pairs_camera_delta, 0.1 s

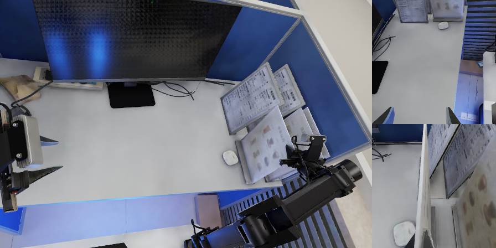R 357 84 799, -24 -50 83, 96 2 29, 3. L -254 60 437, 60 1 80, 31 92 -24, 45. Camera 878, 30 -49 -82

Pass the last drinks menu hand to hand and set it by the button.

R: position x=-4 y=+6 z=+7 rotation rx=-1.2 ry=-0.6 rz=+0.6 grip=+39 | L: position x=+0 y=+0 z=+0 rotation rx=+0.1 ry=+0.0 rz=-0.1 grip=+1
